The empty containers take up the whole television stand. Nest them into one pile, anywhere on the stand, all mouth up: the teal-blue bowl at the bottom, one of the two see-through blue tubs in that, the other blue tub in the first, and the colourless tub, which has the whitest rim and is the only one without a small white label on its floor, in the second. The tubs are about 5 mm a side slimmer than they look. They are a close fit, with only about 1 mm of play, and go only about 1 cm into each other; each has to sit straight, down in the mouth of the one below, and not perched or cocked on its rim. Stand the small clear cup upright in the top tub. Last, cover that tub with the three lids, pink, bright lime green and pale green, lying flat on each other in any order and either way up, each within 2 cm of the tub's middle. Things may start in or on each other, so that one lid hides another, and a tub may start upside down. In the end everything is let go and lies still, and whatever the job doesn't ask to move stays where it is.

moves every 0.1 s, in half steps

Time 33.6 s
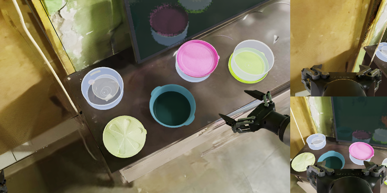C569 R558718332445557561575502566102e618679199 L394721285485558580598499519102e427670137

R487504502499500499500
R475508507498498496500
R448512513498496493489e534510546
R434518516495496490489e539516564
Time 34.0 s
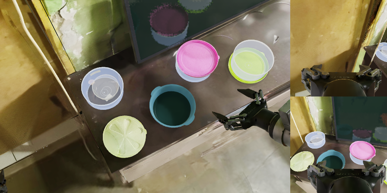C569 R554721334447560560575500566100e620681203 L394721285485558580598499519102e427670137

R430516510497492492492
R431514514498494490489
R430518512495494490491e637422671
R425530503492490485493e610426698
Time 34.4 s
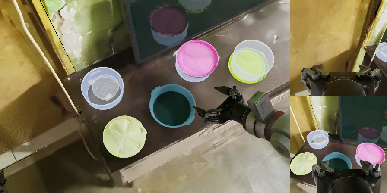C569 R539725338450566557574498567084e639675230 L394721285485558580598499519102e427670137

R452522500497492489500
R454516507498494490491
R443522513495496490491e508482650
R432520516497492489493
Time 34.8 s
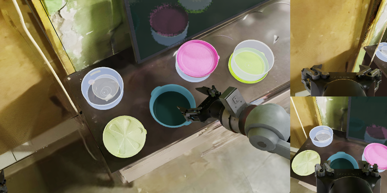C569 R528729339453571553571495570076e644670258 L394721285485558580598499519102e427670137

R457512512498494493500
R455510514498496493490e479494599
R444520514497498489491e462494627
R433518521499494489494
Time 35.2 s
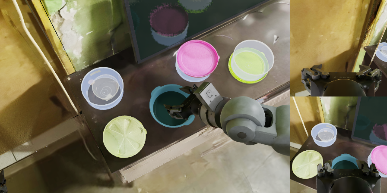C569 R518733341457576550569492572067e638670281 L394721285485558580598499519102e427670137

R454510515500494494500
R453512514498496493490e455496580
R443520516497498489490e436492601
R429516522497494489493
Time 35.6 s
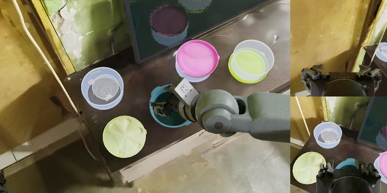C569 R507737344461580546567490574058e627670299 L394721285485558580598499519102e427670137

R454510518498496493500
R456510519500498494491
R444520514495496490491e429488570
R429520519497496489493e411482579
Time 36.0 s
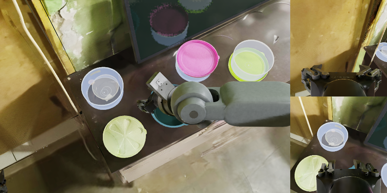C569 R496740346465583543565489576050e614670312 L394721285485558580598499519102e427670137

R456510519501498493500
R457512515498496493490
R446520516497496489491e423482550
R429518522498496490494
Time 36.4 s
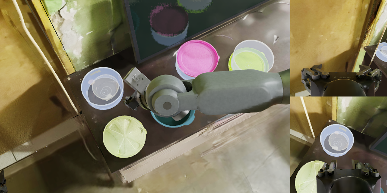C569 R485744349469586540562486577041e599667322 L394721285485558580598499519102e427670137

R457510518498498493500
R461514516498498493490e438474533
R446520519497498489490e416464540
R433520521497496489493
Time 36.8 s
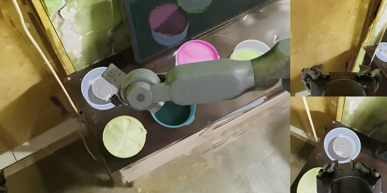C569 R475747352474589537559485579032e585662329 L394721285485558580598499519102e427670137

R456510519501498493500
R465512515498498493492e443468519
R464514510497498492492e436460521
R463508520501498493494
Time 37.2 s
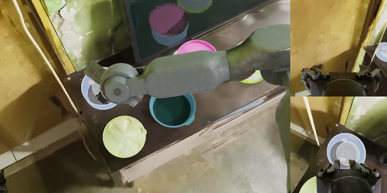C569 R467750354478591535557483580024e571657332 L394721285485558580598499519102e427670137

R471510512
R478510507498500496500e459470509
R482508505e460458512
R488498513
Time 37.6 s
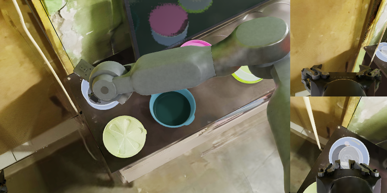C569 R462752356480592534557482580023e563652334 L394721285485558580598499519102e427670137

R493502507500498497500
R490504502e472466507
R487504502e466456508
R489502509
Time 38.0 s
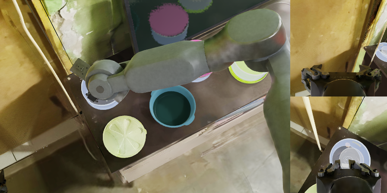C569 R461752356480592533556483581023e559647335 L394721285485558580598499519102e427670137

R490504505500500497500
R493504502e470468503
R496500502e479468503
R500496508
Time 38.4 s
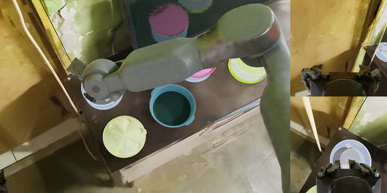C569 R459753356481592533556482581023e555643335 L394721285485558580598499519102e427670137

hold
hold
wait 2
R499512499500500500492
R499526499500500500492
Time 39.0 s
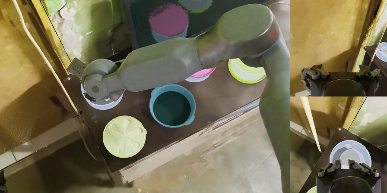C569 R459754357481592534556482581019e554643335 L394721285485558580598499519102e427670137

R501548496500500500494
R501560496e471512493
R504558496e471506493
R503544503
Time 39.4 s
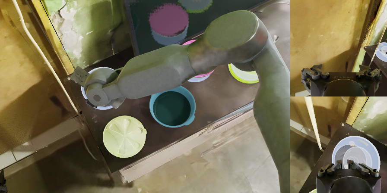C569 R459764356481592533556482581016e550646334 L394721285485558580598499519102e427670137

R502532504
R503528497
R501514499500500497485
R501506499500498497485
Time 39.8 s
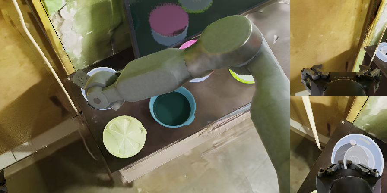C569 R459768356482592533555482581006e549648333 L394721285485558580598499519102e427670137

R501502499500500500492
hold
hold
hold
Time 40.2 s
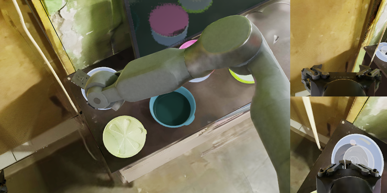C569 R459768356482592534556482581004e549648333 L394721285485558580598499519102e427670137

R501480499
R501460499
R495424503
R495404503e515434513
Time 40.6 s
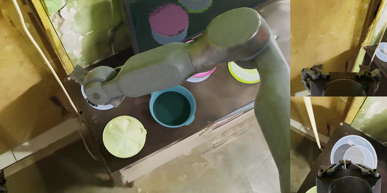C569 R460759356482593533556482581004e551643334 L394721285485558580598499519102e427670137

R492414503e510436509
R493434505
R500468500
R497486503
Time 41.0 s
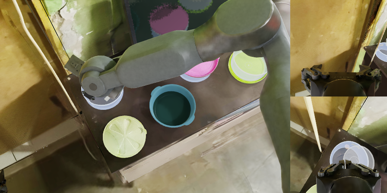C569 R459748356482592533556482581004e553635336 L394721285485558580598499519102e427670137

hold
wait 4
R511494502
R524490503
R548488506
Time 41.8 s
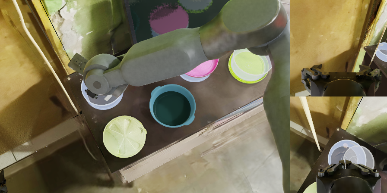C569 R463747357481592533556482581004e556633336 L394721285485558580598499519102e427670137

R564490506e548460506
R570496506e545454503
R570494506
R575496506
